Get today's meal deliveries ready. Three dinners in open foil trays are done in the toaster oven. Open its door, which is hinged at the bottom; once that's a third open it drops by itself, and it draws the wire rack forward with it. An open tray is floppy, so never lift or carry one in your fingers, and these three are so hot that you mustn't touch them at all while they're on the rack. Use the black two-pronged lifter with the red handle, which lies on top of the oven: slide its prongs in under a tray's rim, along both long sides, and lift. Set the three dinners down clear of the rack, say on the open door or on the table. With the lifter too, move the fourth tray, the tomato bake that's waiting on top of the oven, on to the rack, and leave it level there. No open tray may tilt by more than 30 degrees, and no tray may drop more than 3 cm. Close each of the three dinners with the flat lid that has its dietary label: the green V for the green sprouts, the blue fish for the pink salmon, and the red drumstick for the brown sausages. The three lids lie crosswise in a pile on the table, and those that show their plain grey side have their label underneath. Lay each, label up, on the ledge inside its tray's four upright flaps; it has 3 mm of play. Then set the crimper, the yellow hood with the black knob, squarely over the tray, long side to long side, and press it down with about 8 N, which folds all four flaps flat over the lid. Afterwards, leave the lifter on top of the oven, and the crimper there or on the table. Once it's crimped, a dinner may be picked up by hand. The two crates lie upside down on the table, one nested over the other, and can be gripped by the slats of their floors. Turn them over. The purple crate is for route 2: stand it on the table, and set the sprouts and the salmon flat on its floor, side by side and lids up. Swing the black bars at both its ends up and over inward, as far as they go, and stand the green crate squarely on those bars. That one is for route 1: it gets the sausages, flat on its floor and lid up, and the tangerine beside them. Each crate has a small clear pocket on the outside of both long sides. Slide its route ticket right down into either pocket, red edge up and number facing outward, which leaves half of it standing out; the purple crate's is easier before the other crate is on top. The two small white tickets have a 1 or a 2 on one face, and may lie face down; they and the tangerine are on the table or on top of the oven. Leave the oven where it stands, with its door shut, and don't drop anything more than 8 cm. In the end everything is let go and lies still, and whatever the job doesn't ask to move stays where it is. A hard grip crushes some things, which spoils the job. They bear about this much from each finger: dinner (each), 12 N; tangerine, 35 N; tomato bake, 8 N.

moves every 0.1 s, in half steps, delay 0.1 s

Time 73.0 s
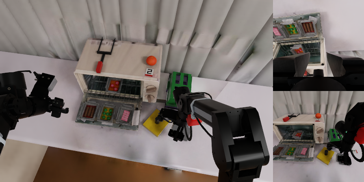C558 R550693321501600500455501411072 L432640327517582554404501528039

R500510502
R500504502
R500504502
R500504502
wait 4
R500504500500500500482
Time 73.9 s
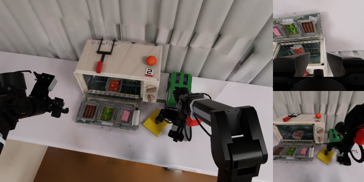C558 R550694321501600500456501410072 L432640327517582554404501528039

R500504500500500500482
R502504500500500500490
R502504498500500500495
R502504498500500500495
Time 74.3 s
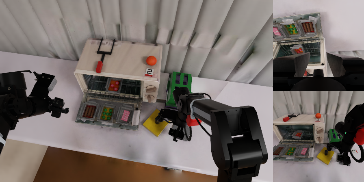C558 R550694321501600500456501410059 L432640327517582554404501528039

R502504498500500500495
R502504498500500500505
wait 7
R500482500 L516500498497502494535
R500460500500502502500 L532502496492502487535
R492446501501514512500 L558504493485506474522
R485440506504524520500 L573506489482506464500
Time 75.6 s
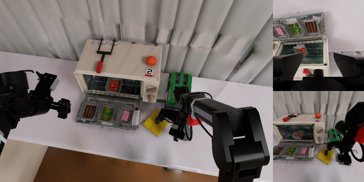C558 R550691321499600500455500411059 L436640327522583552405506530072

R478454505505530526500 L583506486479506460500
R476464505505532528500 L585504486477506460500
R484478502502522520500 L553502492485504474500
R485478506502522520500 L553502492485504474500
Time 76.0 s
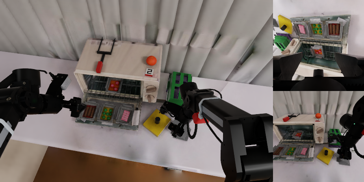C558 R546684321485599504441494419059 L450641326543581541411531532074

R481474506505526524500 L565502490482504468500
R485476506504520518500 L553500492487504475500
R485474508504520520500 L553502492485504474500
R481472508505524524500 L566504492482506470500
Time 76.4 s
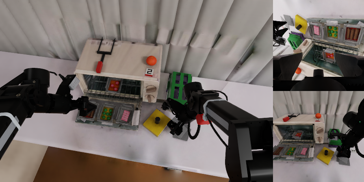C558 R543682321474596507432488427059 L460642324557576533418548531074

R485476508504520520500 L553502492487504475500
R485472510503520522500 L553500492487504473500
R483468508503524526500 L566500492484504468500
R487472508502518520500 L552500494487504475500
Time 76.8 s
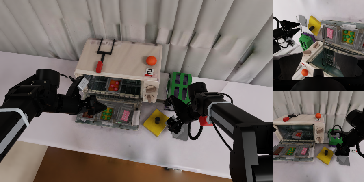C558 R540678321463592512426479437059 L471643323570567524429564529074

R485472510503518522500 L552498496487504475500
R485468510501522528500 L564502494482506470500
R489472509503516522500 L551502492485504476500
R487468510501516524500 L552498494487504473500
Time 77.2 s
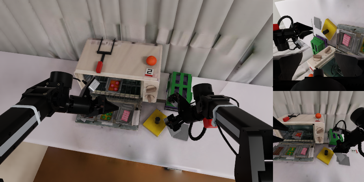C558 R538674322452586518422467446059 L482643321581556515442578524074

R483464508499520528500 L566498494484506468500
R487470510501516522500 L552500494487506475500
R487468510501514524500 L552498496487504475500
R487462510500516530500 L564498496484504470500
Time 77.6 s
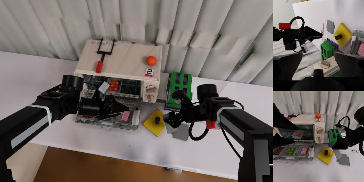C558 R535670323442578522423455455059 L492644320590543508457588519074

R491468509501514524500 L550498496487504475500
R489466507499514524500 L550494500487504473500
R487462506498514531500 L564498496484506468500
R491466507499510524500 L550498496487506477500
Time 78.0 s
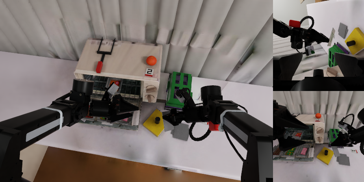C558 R533666324432568526428442463059 L503644319596527502473596511074

R491464507499510524500 L550490500489504475500
R488460503496514531500 L562494499486504467500
R486452502495514539500 L566496492484506468500
R486450502493512541500 L550486498489504473500
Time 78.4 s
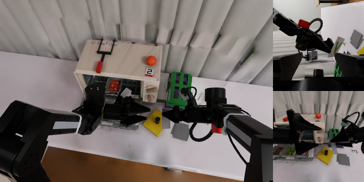C558 R531661324423556529437428471059 L514646318599509497491600502074

R488448499493510541500 L526486501494500485500
R488450499491508541500 L510492503497498494500
R490452497491506539500 L502498504
R489454495489504540500 L500504502
